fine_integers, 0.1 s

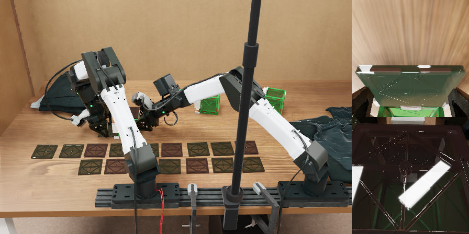R 359 310 45, 1 85 -52, 100 0 1, 77. L 361 414 15, -2 -37 -93, 100 -2 -2, 74. Camera -862 171 862, 84 -1 -54, -1 -100 0
35936,31049,4536,-16040,-16078,-9090,7746,36089,41378,1530,20391,20075,-4054,7375

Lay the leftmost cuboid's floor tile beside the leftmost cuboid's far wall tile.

35779,31081,4566,-16012,-16078,-9032,6806,32984,44730,4936,20223,20361,-3637,6882
